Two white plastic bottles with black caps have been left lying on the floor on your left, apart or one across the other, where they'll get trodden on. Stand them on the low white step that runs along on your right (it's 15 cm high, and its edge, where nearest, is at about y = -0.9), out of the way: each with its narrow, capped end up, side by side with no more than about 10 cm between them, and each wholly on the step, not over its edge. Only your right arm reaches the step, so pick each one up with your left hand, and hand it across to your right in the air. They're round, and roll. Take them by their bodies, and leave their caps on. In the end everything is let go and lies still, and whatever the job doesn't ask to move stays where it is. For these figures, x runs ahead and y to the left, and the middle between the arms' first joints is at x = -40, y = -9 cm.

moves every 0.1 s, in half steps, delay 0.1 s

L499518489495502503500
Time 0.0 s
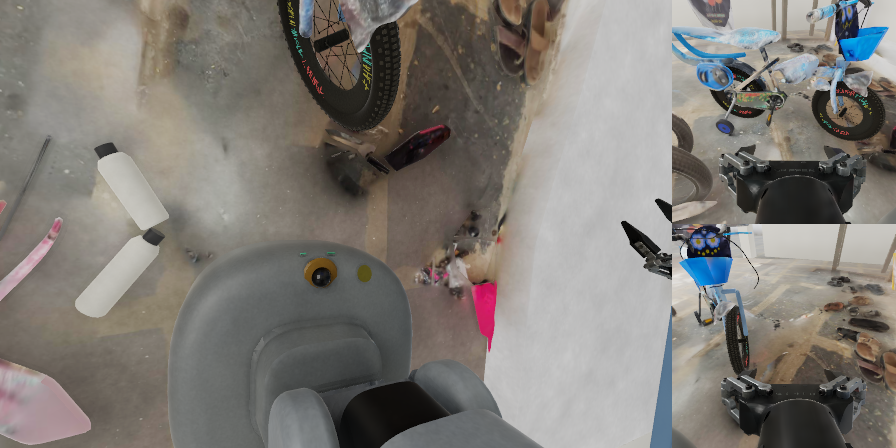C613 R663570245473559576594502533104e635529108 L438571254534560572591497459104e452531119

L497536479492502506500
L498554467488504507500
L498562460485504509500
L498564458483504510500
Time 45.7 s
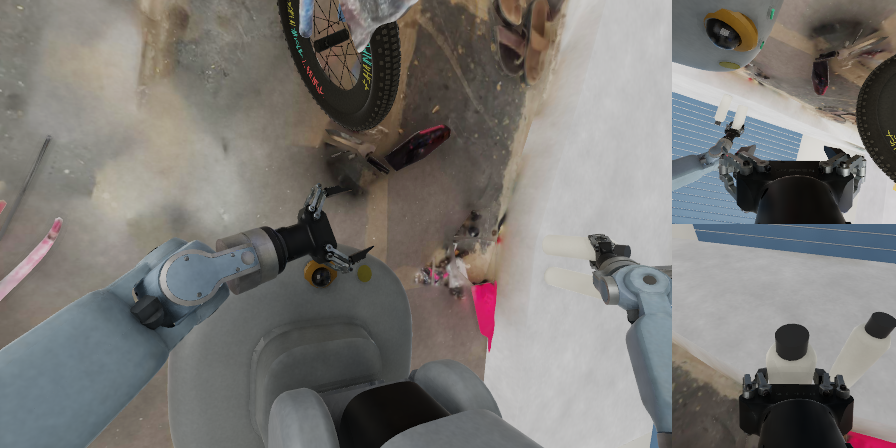C613 R754631205571569510516498401065e655535133 L561619238594528520473526592103e431540188

R571518473502518490490
R569518474500518492490
R562516477500516492490
R545512485501510494490
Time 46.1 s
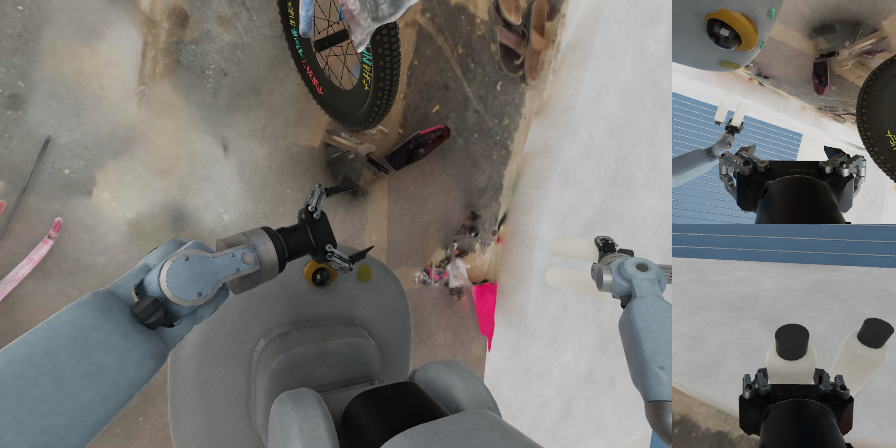C613 R767634201576565503504499400065e655540142 L561619238594528520473526592103e431540188

R533518484499506498490
R528520487
R524518488
R520516487
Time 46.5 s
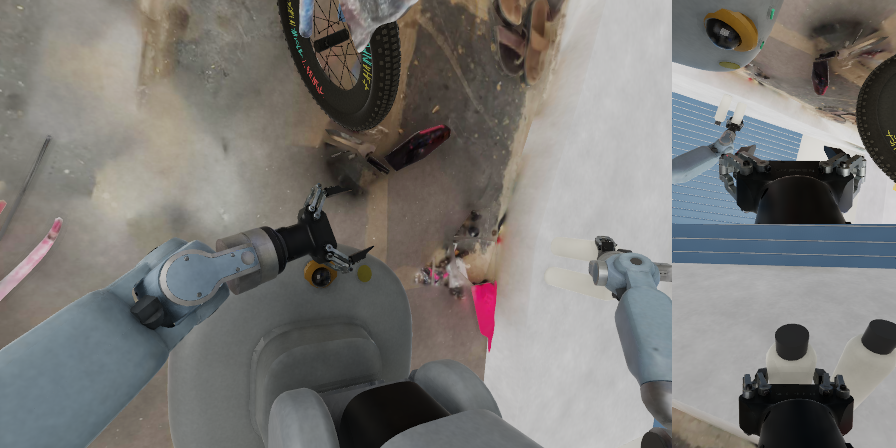C613 R773638199577563500501499400065e656542149 L561619238594528520473526592103e431540188

R517512490
R514508493
R512506493500502498490
R512506493
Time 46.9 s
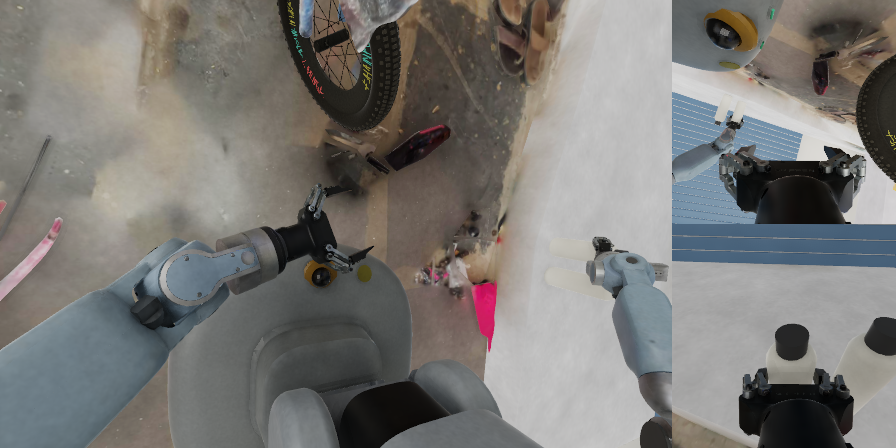C613 R776641198577563500501499400065e657543152 L561619238594528520473526592103e431540188

R510508494
R510508494
R510504494
R508500494
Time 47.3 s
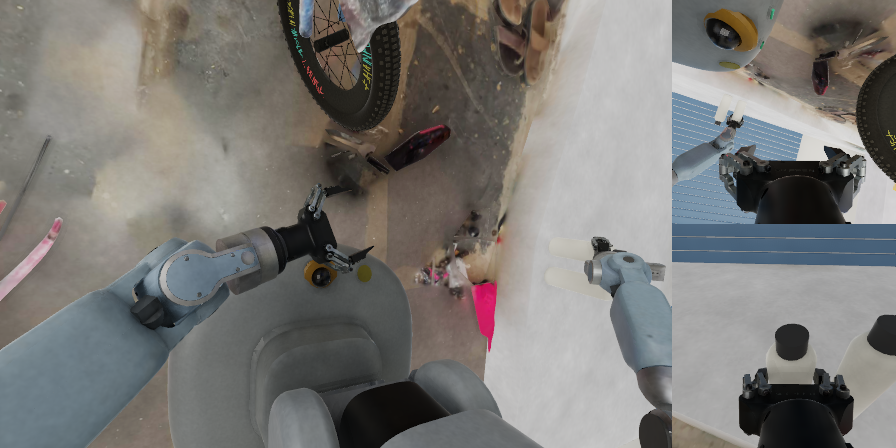C613 R777642198578563500500500400065e657543155 L561619238594528520473526592103e431540188

R505498497
hold
hold
R503498497
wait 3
R500506500
R498510500500502500490
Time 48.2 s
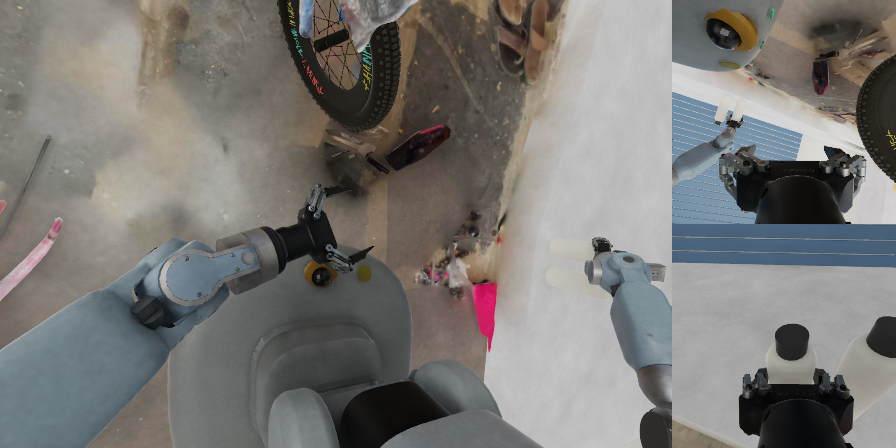C613 R778642197578563500500499400065e657543156 L561619238594528520473526592103e431540188

R498510500
R496512499
R496514499
R496512501
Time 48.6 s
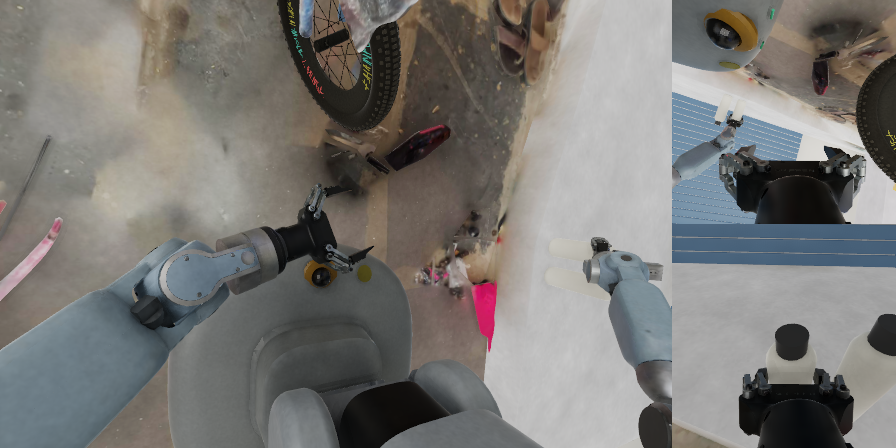C613 R778643197578562499499499400065e657544157 L561619238594528520473526592103e431540188

R496512501
R496514501
R500500500
R500500500500500500490
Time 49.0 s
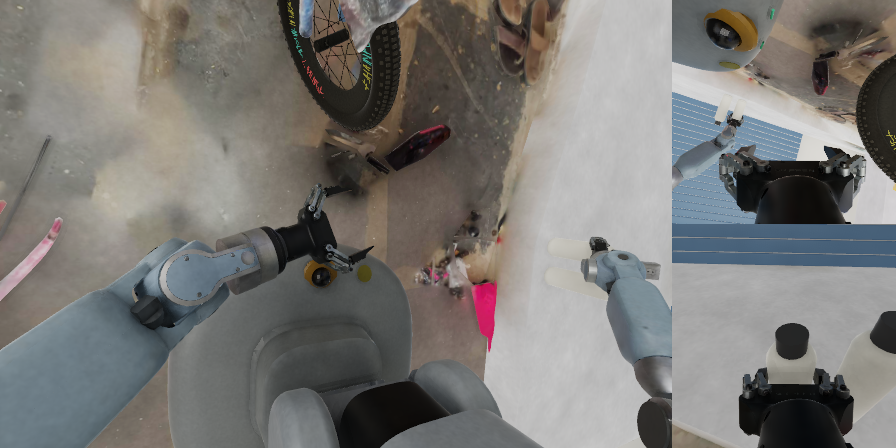C613 R779644197578562499499499400065e657544159 L561619238594528520473526592103e431540188

hold
hold
R496504501
R498504501
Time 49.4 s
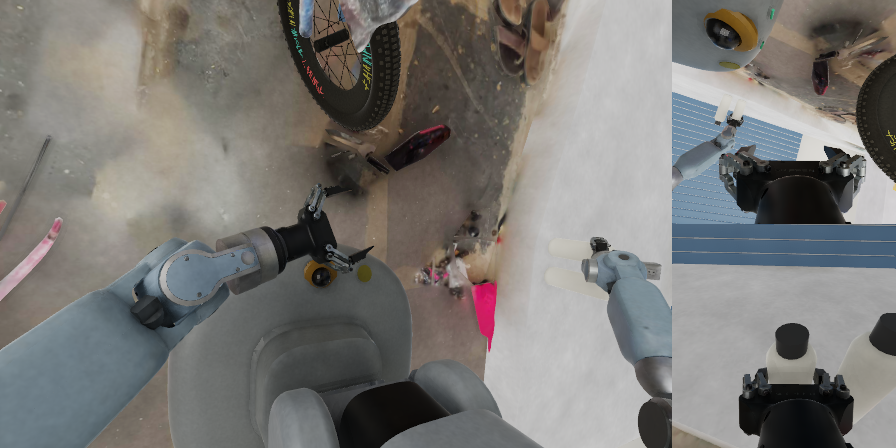C613 R779644197579562499499499400065e657544159 L561619238594528520473526592103e431540188

R498502501500500500526
R496502501500500500526
R494500500500500500523
R492498498500500500507
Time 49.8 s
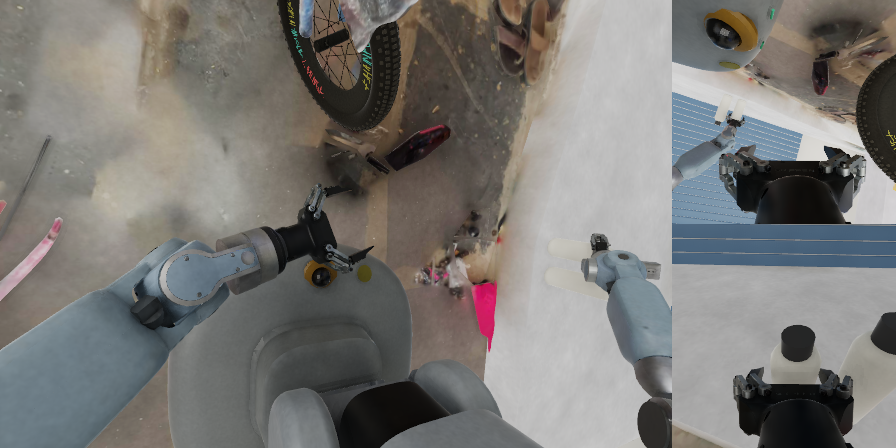C613 R779644197579562499499499400084e657544159 L561619238594528520473526592103e431540188

R482486499
R469476500
R451464504
R440454507
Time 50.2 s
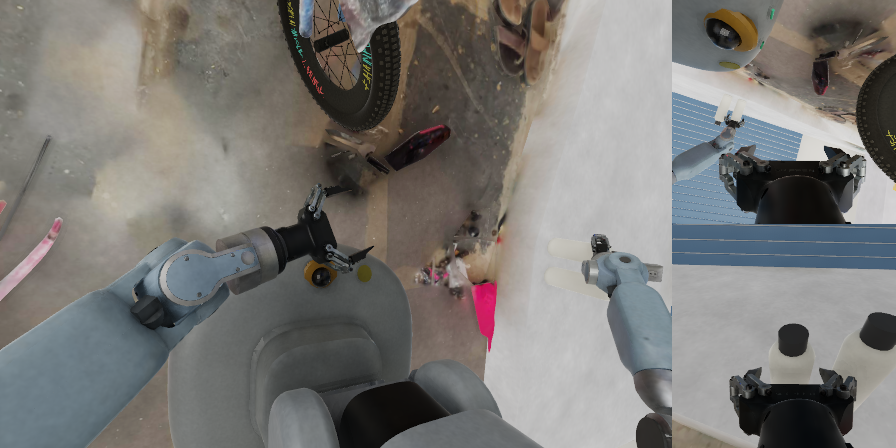C613 R774641196579562498498499400090e656543151 L561619238594528520473526592103e431540188

R435448510
R435448512
R433448510
R433450510
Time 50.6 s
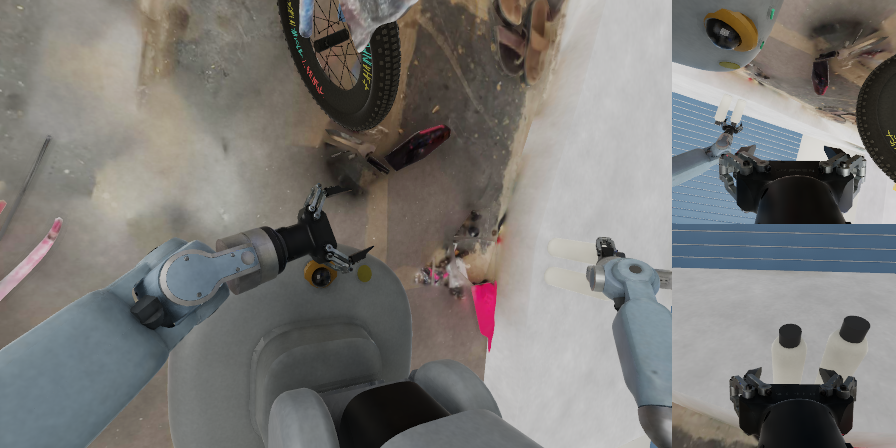C613 R762631197579562498499499400090e653540138 L561619238594528520473526592103e431540188

R461468508
R486488507e488504491
Re492508500
hold
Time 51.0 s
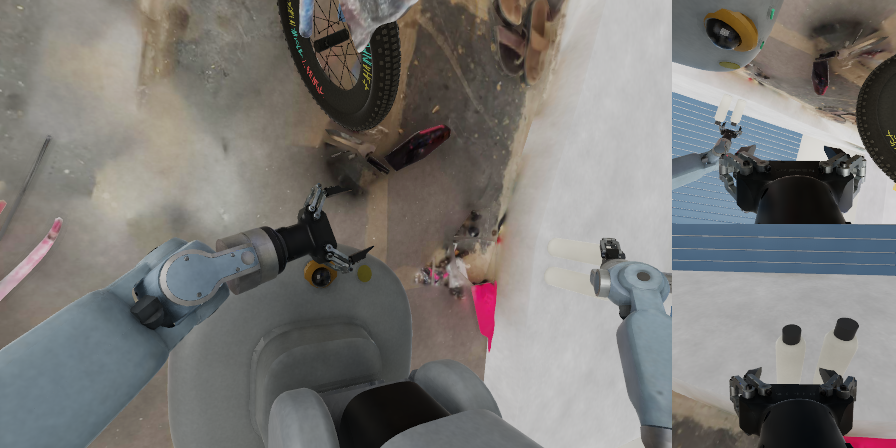C613 R755626198579562499499499400090e650539132 L561619238594528520473526592103e431540188

hold
hold
hold
hold
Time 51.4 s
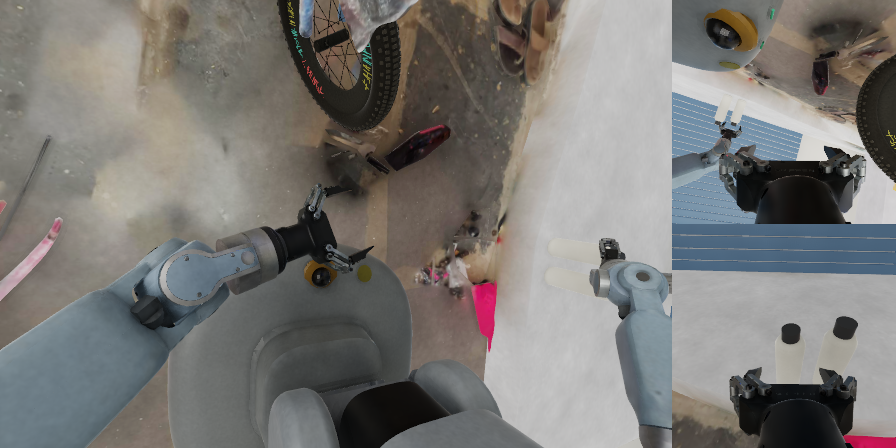C613 R755626198579562499499499400090e650539132 L561619238594528520473526592103e431540188

hold
hold
hold
hold
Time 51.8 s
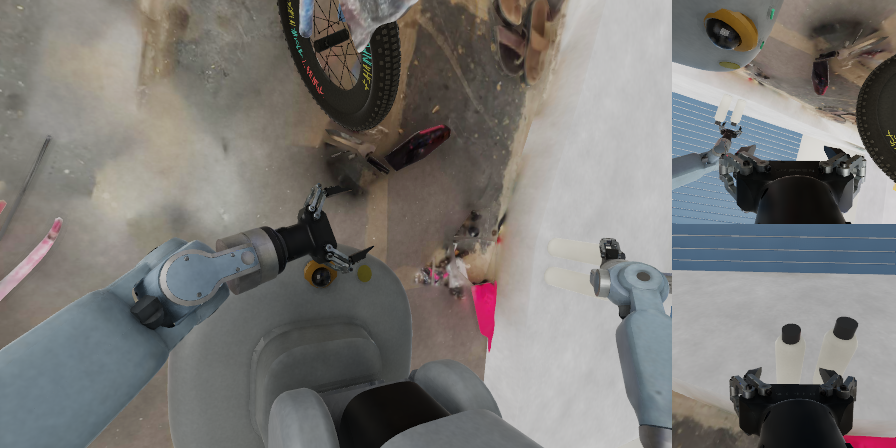C613 R755626198579562499499499400090e650539132 L561619238594528520473526592103e431540188

hold
hold
hold
hold
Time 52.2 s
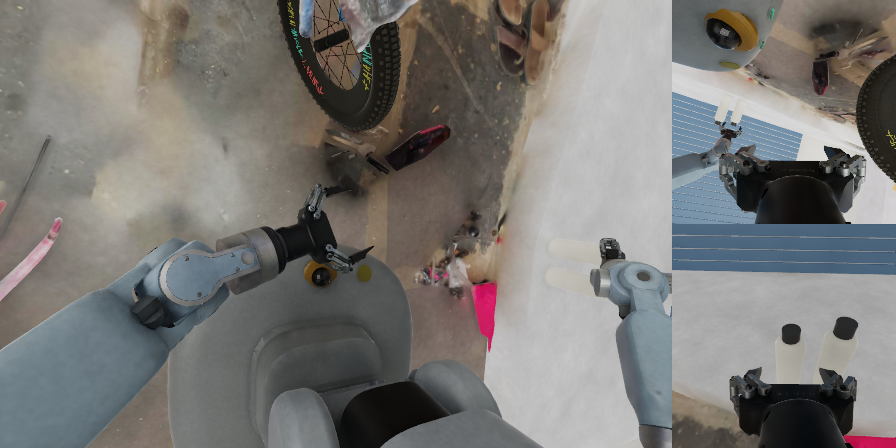C613 R755626198579562499499499400090e650539132 L561619238594528520473526592103e431540188

done
